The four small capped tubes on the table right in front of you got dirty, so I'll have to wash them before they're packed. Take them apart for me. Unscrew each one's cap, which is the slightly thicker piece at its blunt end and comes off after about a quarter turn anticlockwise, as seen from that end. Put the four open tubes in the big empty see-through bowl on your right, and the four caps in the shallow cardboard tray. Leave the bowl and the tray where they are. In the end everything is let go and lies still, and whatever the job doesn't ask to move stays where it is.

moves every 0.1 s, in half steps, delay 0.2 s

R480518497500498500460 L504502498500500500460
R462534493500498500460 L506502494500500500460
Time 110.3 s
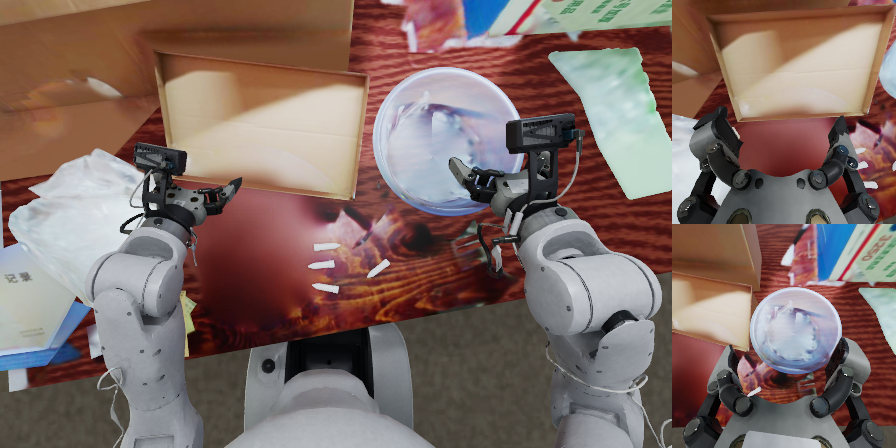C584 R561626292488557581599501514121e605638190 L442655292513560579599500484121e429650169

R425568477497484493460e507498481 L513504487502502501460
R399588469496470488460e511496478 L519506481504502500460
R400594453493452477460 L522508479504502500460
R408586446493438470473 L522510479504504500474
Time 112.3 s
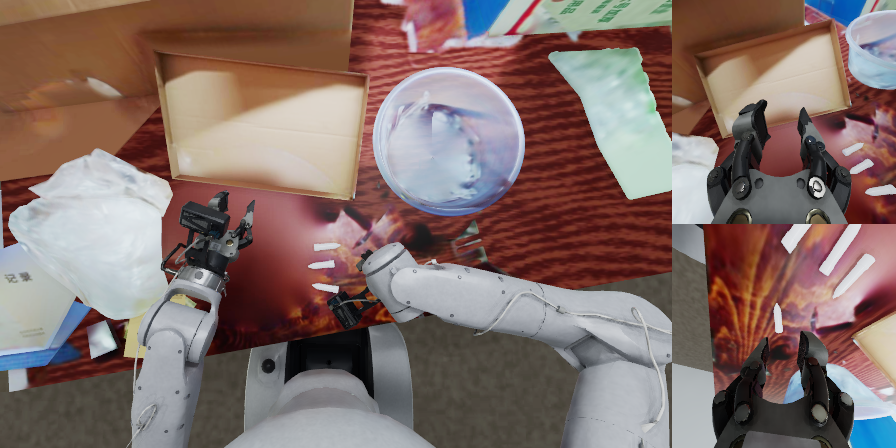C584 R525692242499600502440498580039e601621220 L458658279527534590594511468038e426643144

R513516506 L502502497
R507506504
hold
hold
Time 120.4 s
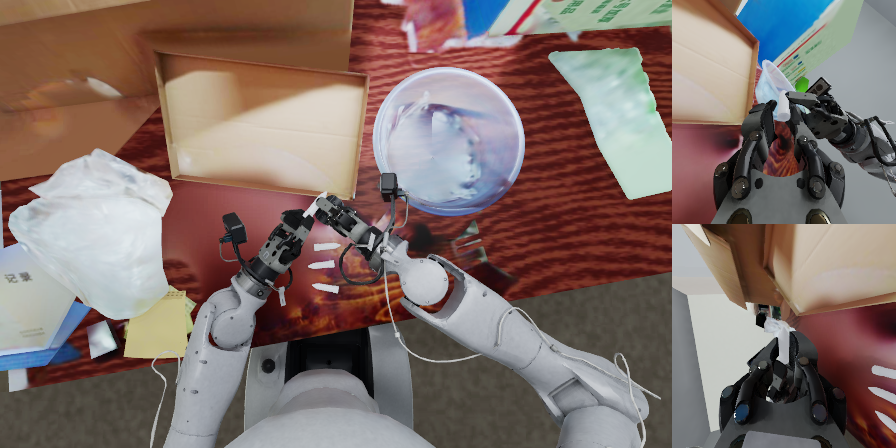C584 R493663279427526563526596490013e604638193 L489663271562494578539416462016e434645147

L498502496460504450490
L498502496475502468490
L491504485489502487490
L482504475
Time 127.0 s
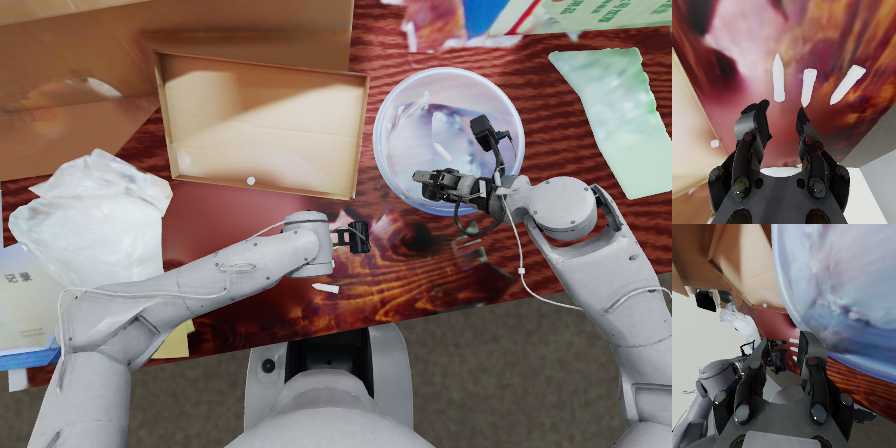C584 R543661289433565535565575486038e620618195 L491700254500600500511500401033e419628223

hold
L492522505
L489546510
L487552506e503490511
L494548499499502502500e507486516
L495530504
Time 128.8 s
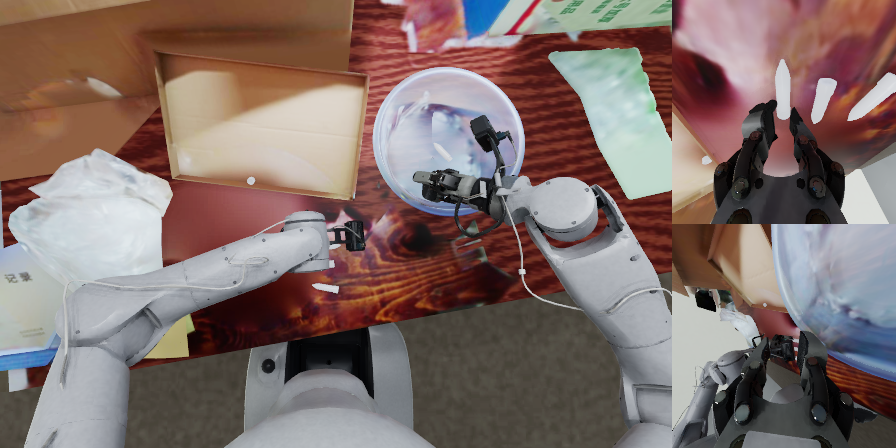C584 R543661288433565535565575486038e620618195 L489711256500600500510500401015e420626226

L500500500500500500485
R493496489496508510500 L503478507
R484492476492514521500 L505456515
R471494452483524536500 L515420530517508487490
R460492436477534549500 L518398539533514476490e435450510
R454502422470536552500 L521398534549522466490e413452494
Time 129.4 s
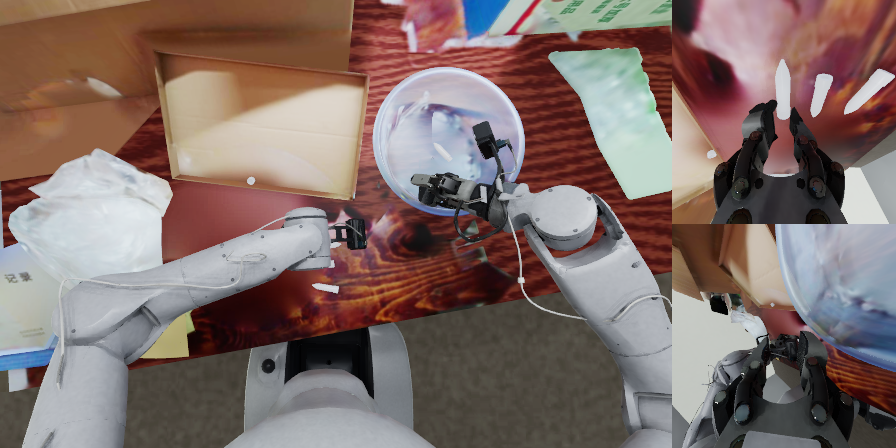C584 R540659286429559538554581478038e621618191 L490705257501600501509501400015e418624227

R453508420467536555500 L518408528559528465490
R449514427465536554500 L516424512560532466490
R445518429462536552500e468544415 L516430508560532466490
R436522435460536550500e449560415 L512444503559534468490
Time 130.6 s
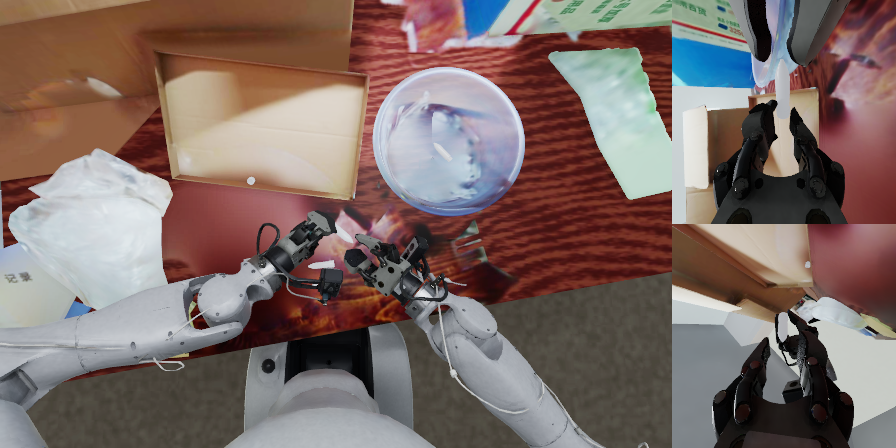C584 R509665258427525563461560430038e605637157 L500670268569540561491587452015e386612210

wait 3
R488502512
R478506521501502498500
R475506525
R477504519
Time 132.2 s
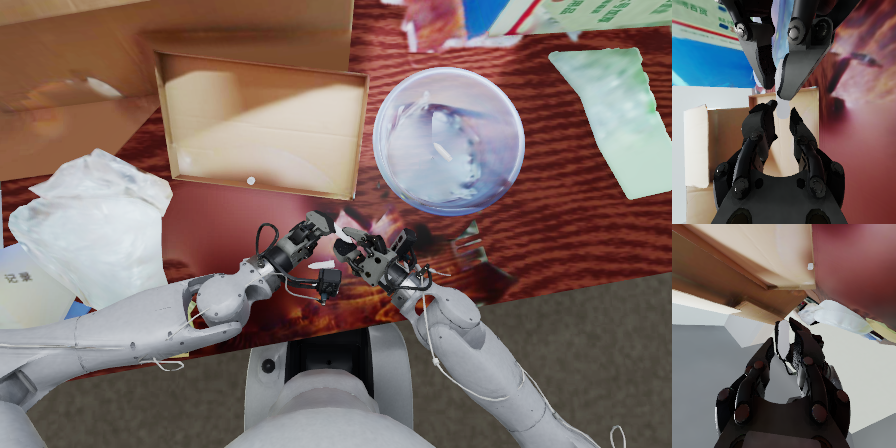C584 R504667263428526564460561431021e600642161 L499670268569540561491588453015e386613209

R500498500500500500486
R500498500500500500486
R500498500521492480490
R500498500543484461490
R501498498562476444490
R501498498576472434490
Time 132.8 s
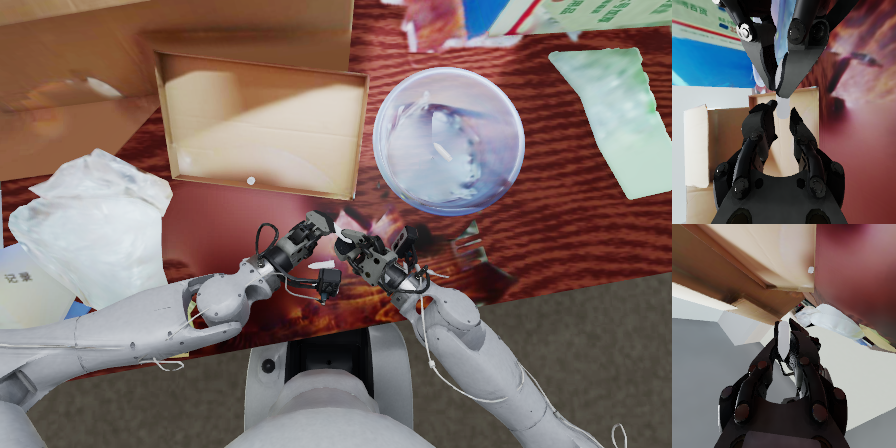C584 R504667263428526565469571437015e601642162 L499670268569540561491588453015e386613209

R501498498579470429490
R501500498576470429490
R501498498578470430490
R502498497578470430490e523478528
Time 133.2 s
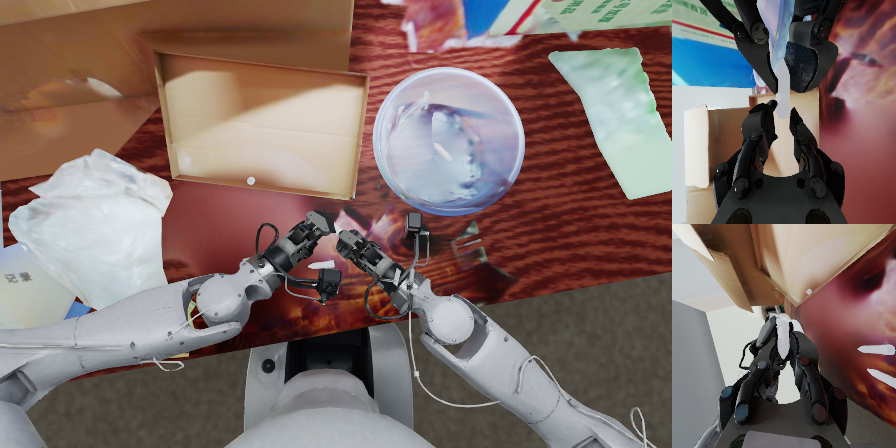C584 R504667263428526565520596483015e608637170 L499670268569540561491588453015e386613209

R502498497570472435490e519480523
R502498497564476441490
R502498497547482458490
R503498495527488474490
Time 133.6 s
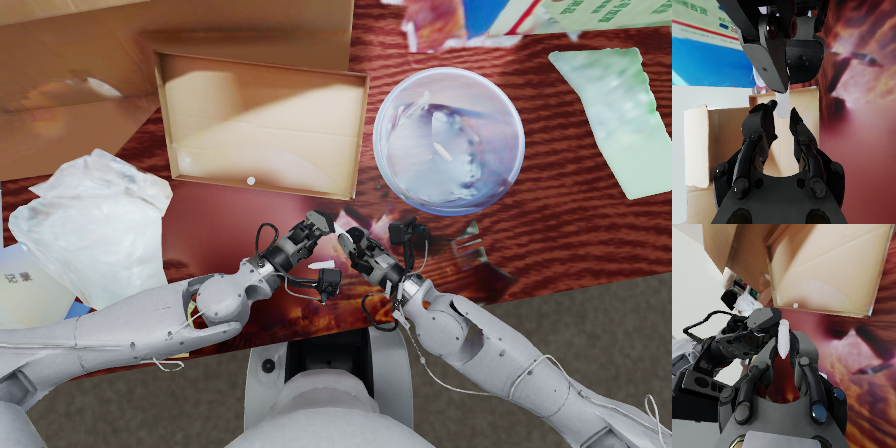C584 R504667262428527564561569539015e613633175 L499670268569540561491588453015e386613209

R512496488512496488490
R519492481
R522492479
R524494480
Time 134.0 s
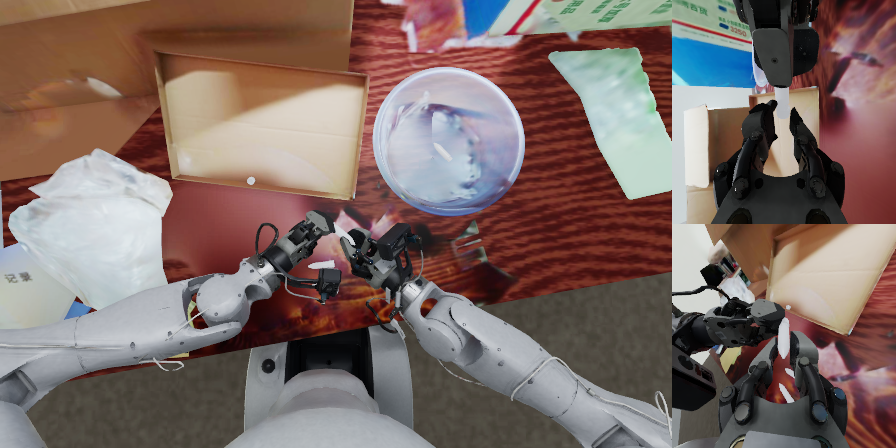C584 R506666260428527565567550554015e616630177 L499670268569540561491588453015e386613209

R514496488
R506500494
hold
hold
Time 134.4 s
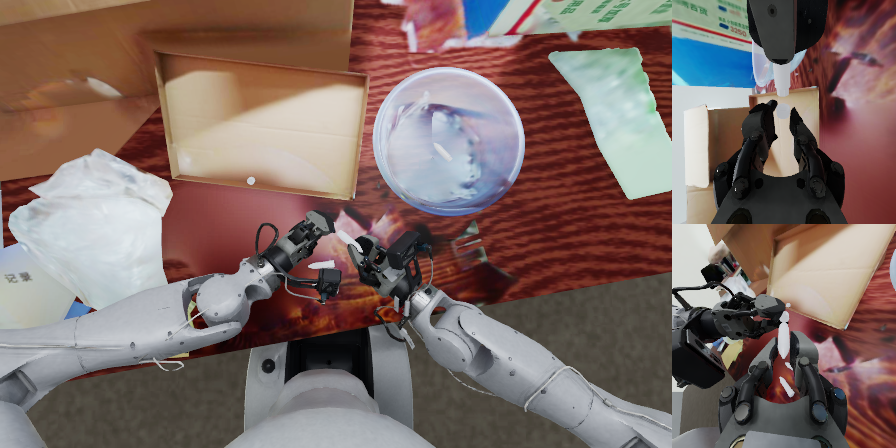C584 R509665257429527565568550554015e619626176 L499670268569540561491588453015e386612209

R519494519 L486508515496498500490
R536488536 L471516529493494500490
R569486579504500486490 L443528554477476500490
R589486608506498475490 L432536566462462498490
R599492630509498463490 L428536571455454496490
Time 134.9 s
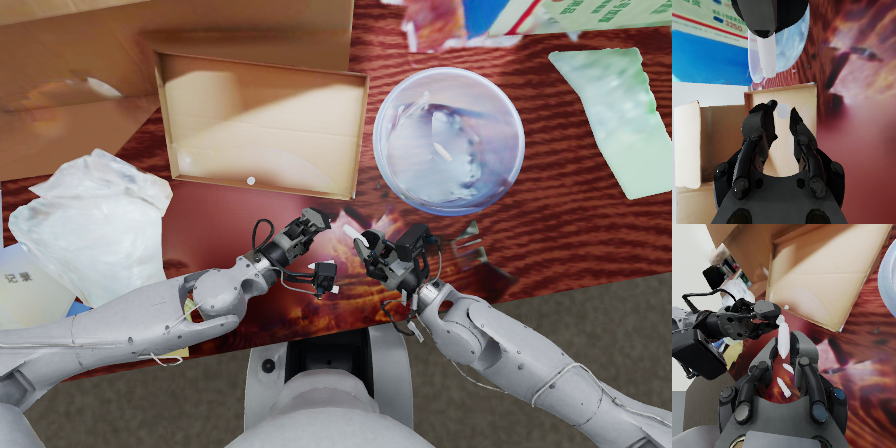C584 R514664262428528564567550554015e620623177 L496673271567544561494584447015e385612209

R596504631508498456490 L431538568454454495490
R589518627508498453490 L435538564453454497490
R583530625506496452490 L434538565452452499490
R574556613501494452490 L438538563453452497490
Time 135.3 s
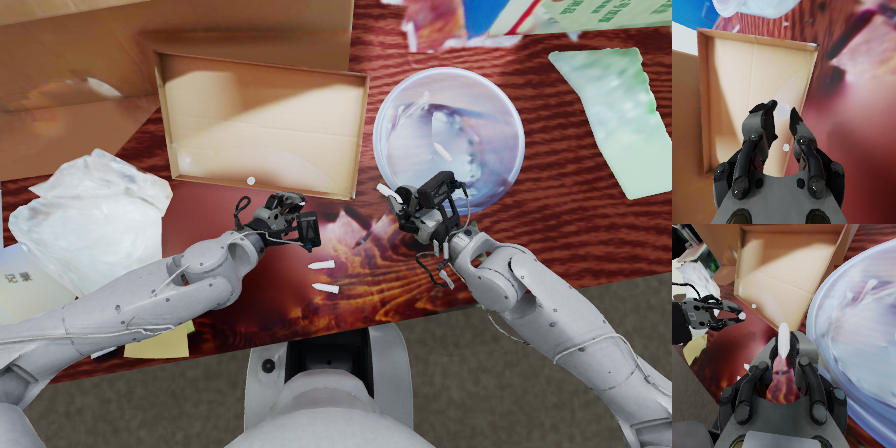C584 R532666285436545563577529558015e621620186 L481683283548564560516561422015e386612210

R569572605501494452490 L439540561453452497490e535522526
R562594587500494453490 L441544555450452498490e544524532
R555606576498494457490 L445544551448452497490
R540606553497496470490e446532547 L452544544458460500490
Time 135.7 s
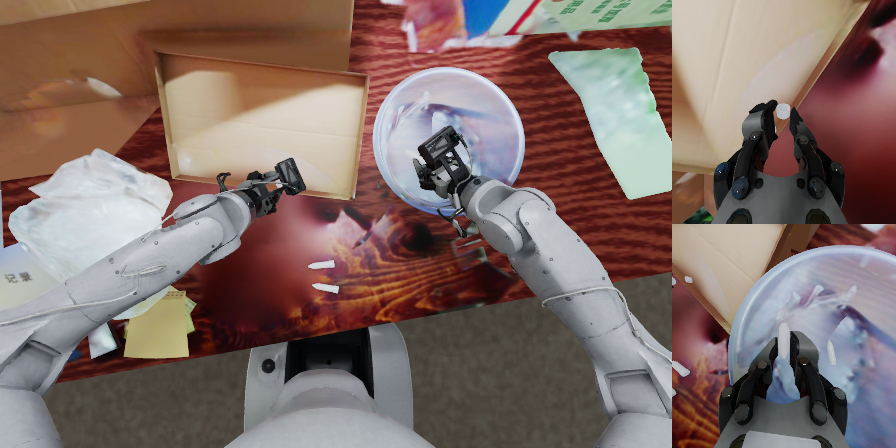C584 R548679306453564561579499562015e615623199 L469692294531584546545530416015e392615216

R530594539498498485490e449532534 L457538544468466502490
R518568520 L470530526481480500490
R512546512 L478520521493490500490
R501520505 L491508511
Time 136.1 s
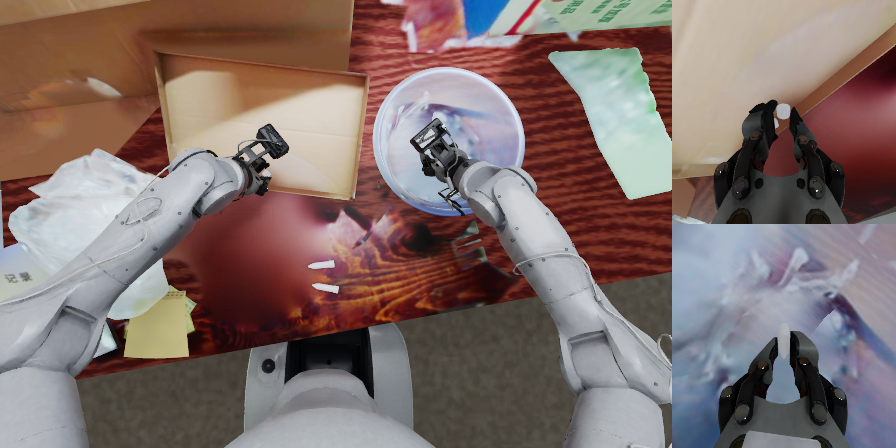C584 R556699316464572559575485564015e606628208 L459702301521594527566506425015e401618222

R500508500 L499500506
L502496504
L501496503
L501496503
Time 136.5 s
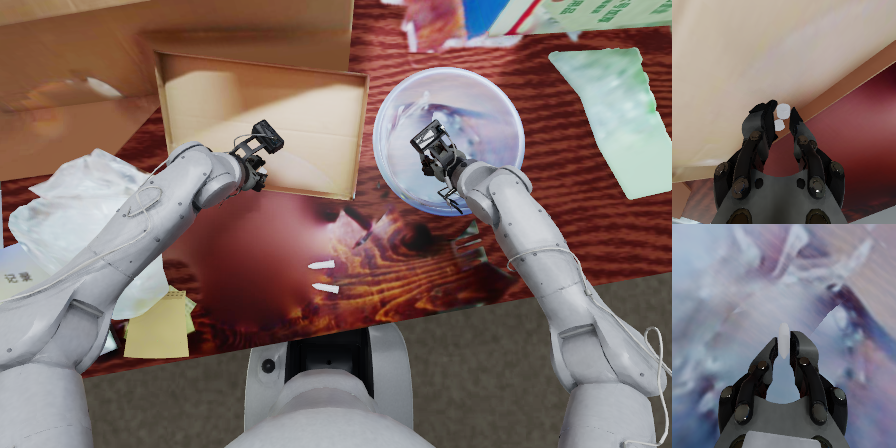C584 R557703317464572559576485564015e604630209 L457704302520595525568505427015e403618223

hold
L498498503
L498498503
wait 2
R500498500500500500524 L499498502500500500520
R500498500500500500524 L499496502500500500520
R497490501500500500520 L513478494500500500516
R496482502500500500505 L526462488
R491466504 L554432470498506496500
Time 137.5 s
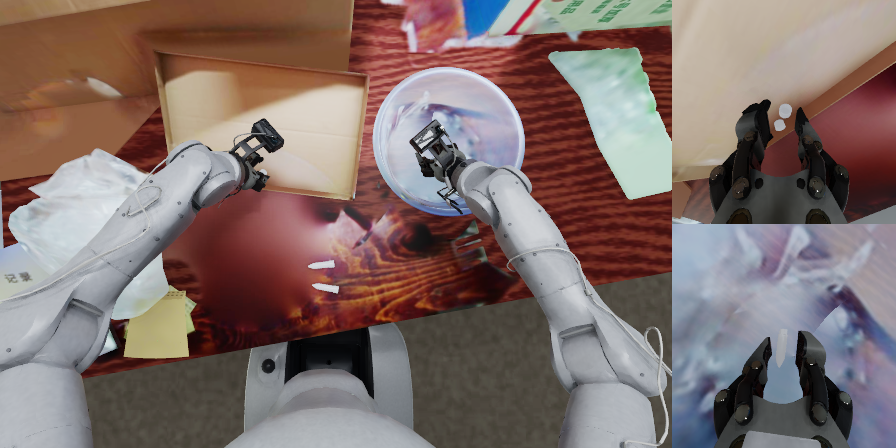C584 R557702317464572559575485564036e604630209 L458703302520595525568505427032e403618224

R491456504500502504500 L569414453495510497500
R486450501501504510500 L583422433495520497500
R488450497503504511500 L586440417492526498500
R486456492501504514500 L581474402491530504500
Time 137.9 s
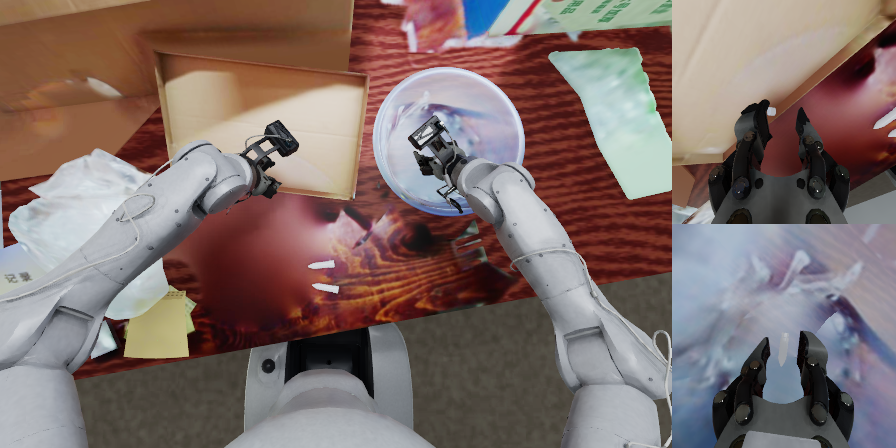C584 R554696317462572559576487564038e605628209 L469690295523595521565502424033e401616224

R487460490498506518500 L578496395492534509500
R487464487497506520500 L573522388491538515500
R486466484499506521500 L568534389491540518500
R489468484499506521500 L561546392493542524500
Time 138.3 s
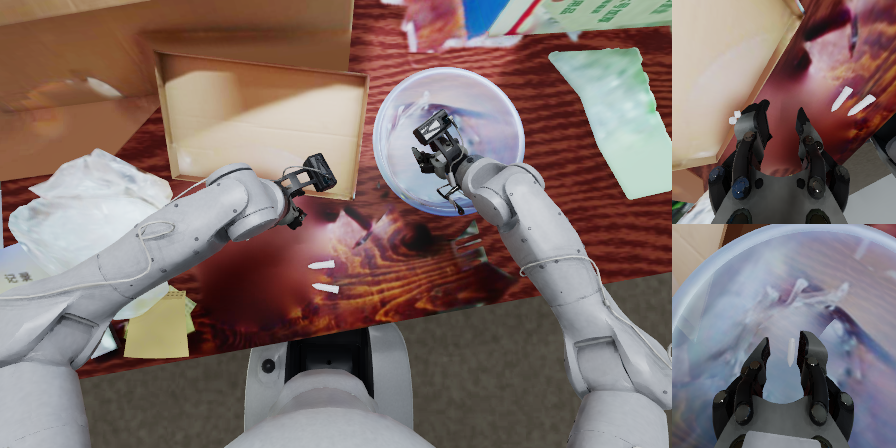C584 R550687315456567560579496562038e608628206 L484685275522597510547499412033e404616226

R489470484498506522500 L558552397494542529500
R491474485497506520500 L551550412494534525500
R492480486498506515500 L545546429496526518500e571492529
R495488490498504511500 L528534454497514512500e548480529
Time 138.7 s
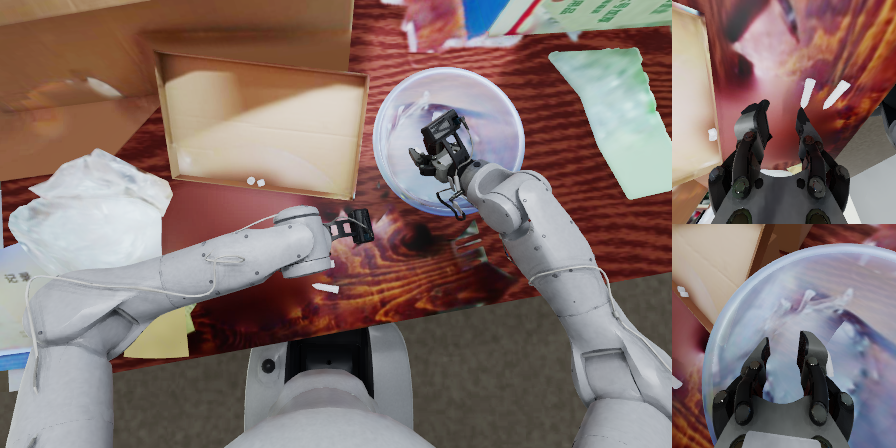C584 R547680312448561561580509559038e610627202 L496694255507600501521500402033e416620230

R499492495499502506500 L517520475500508507500
R501496498 L507510493
L503506495e504494505
Le500492504
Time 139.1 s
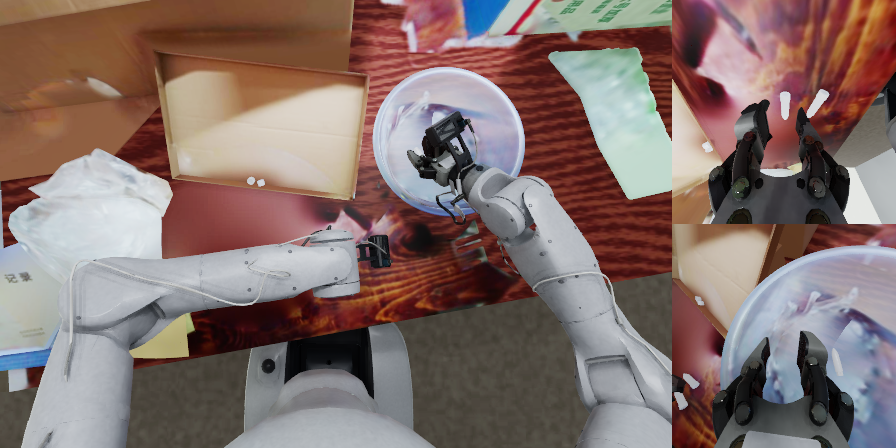C584 R546678310446558561581515557038e611628200 L502700246500600499512499401033e426619234

hold
hold
hold
hold
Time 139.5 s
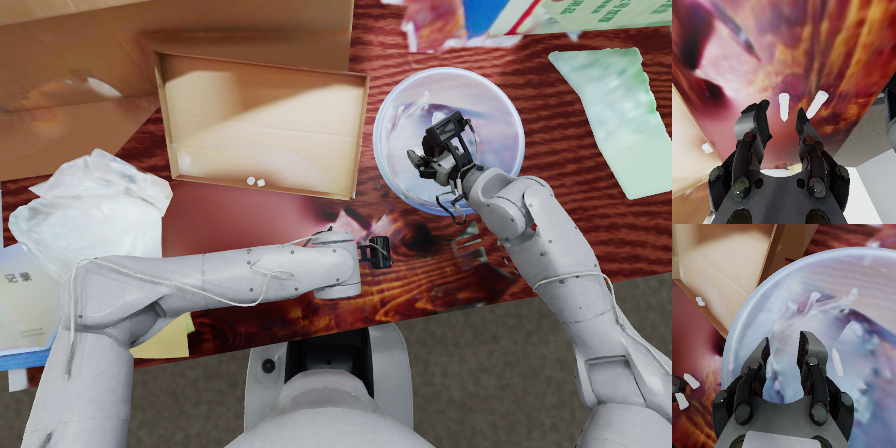C584 R546678310446558561581515557038e611628200 L502700246499600499512499401033e426618234

L500522500
L500544500
L496552495
L497548493e513500501
L499534495e512492507
L496520502
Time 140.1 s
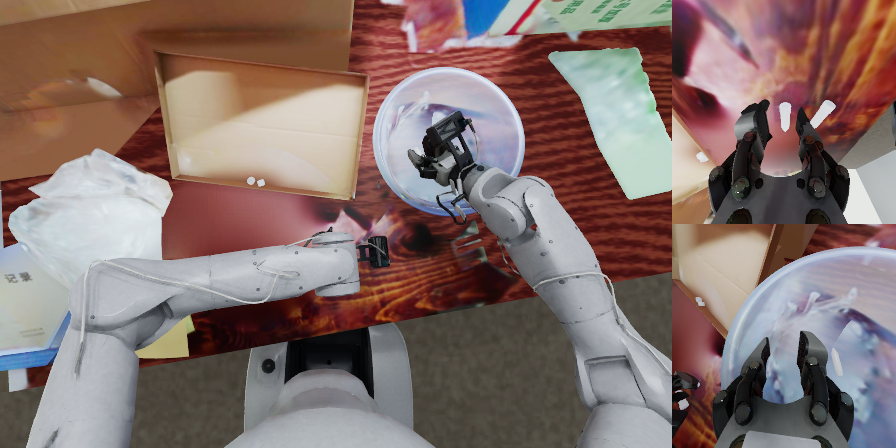C584 R546678310446558561581516557038e611628200 L502708246500600499512499401033e428620233

L499508502
hold
hold
hold
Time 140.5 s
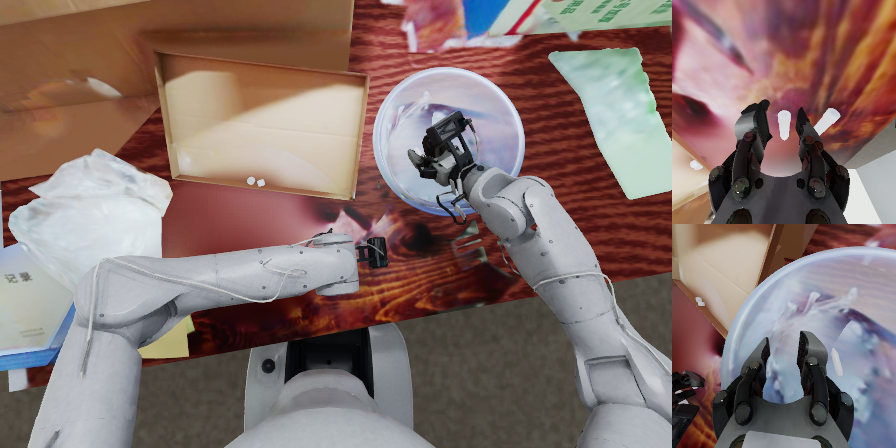C584 R546678310446558561581516557038e611628200 L502711246499600499512499401033e429619234

L499500497500500500467
L498500499500500500467
L498500499500500500479
L498502499500500500485
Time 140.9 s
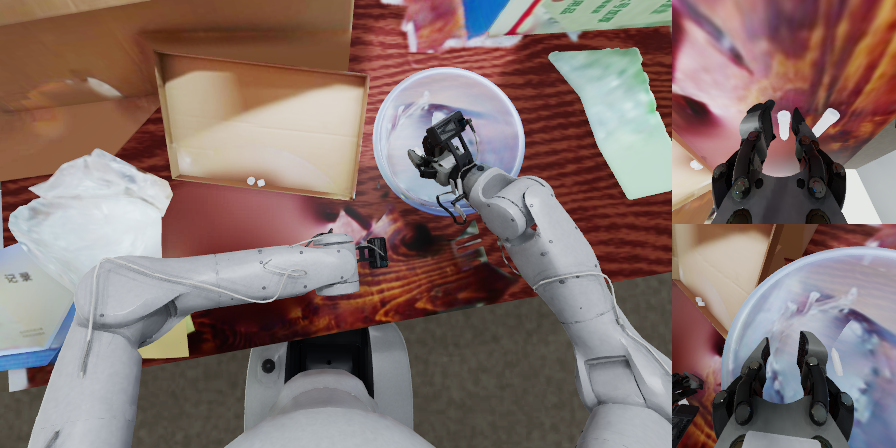C584 R546678310446558561581516557038e611628200 L502711246499600499512500401018e429619234

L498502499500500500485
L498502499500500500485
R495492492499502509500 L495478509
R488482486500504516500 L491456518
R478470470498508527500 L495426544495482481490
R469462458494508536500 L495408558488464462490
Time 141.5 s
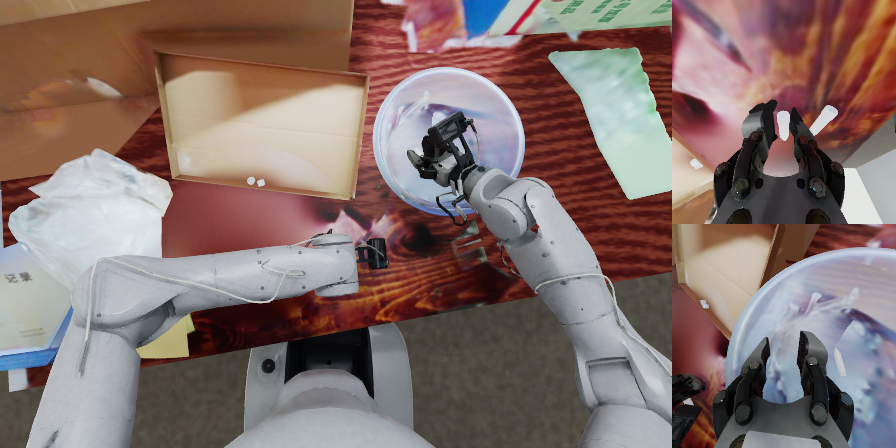C584 R545677309444556562581519556038e612628199 L501709246499600499512499401015e427618234

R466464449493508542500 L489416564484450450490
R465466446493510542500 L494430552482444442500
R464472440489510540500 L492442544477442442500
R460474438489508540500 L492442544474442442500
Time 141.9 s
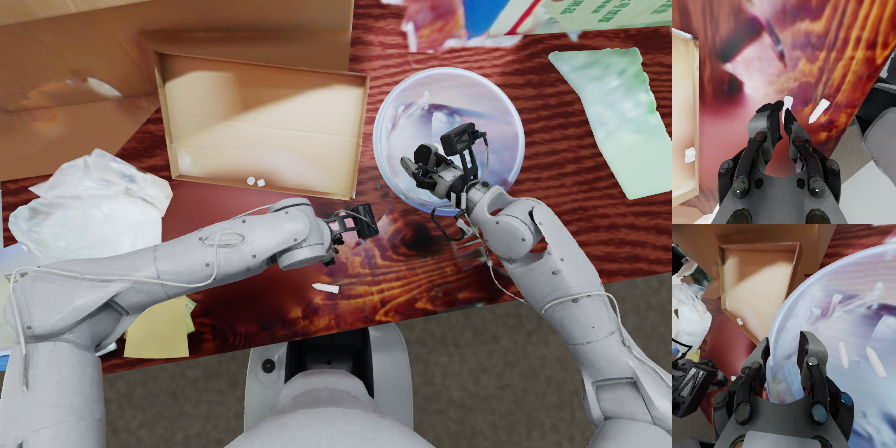C584 R539668302435541564576543550038e614628191 L502693256529596493535483408000e412614231

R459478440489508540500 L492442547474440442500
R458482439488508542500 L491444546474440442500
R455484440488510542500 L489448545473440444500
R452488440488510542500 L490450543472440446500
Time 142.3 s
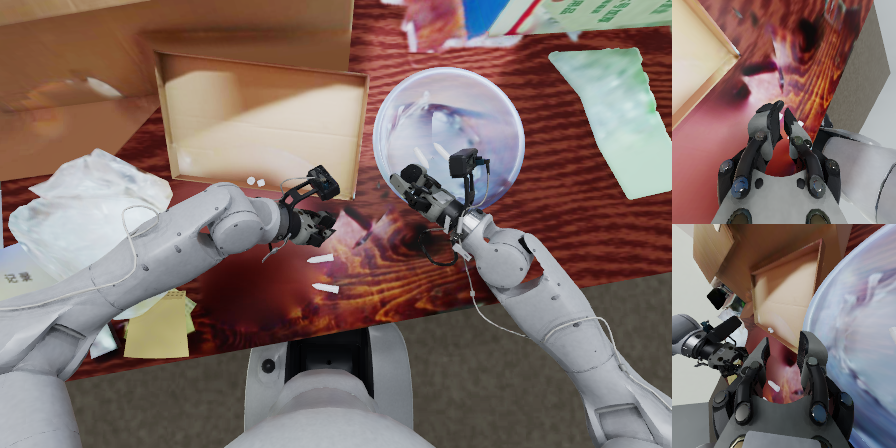C584 R531662291430525566562567541038e615629182 L501680265568573499554448434000e397617219

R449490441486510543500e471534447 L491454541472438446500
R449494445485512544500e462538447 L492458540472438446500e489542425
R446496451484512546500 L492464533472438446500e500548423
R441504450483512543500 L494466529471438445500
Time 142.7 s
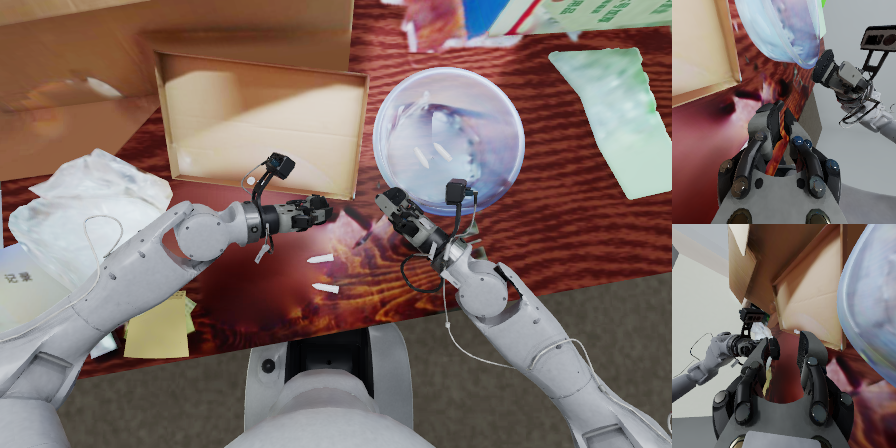C584 R522659280430510570542585530038e612634173 L500669275588542523548417470000e391622206

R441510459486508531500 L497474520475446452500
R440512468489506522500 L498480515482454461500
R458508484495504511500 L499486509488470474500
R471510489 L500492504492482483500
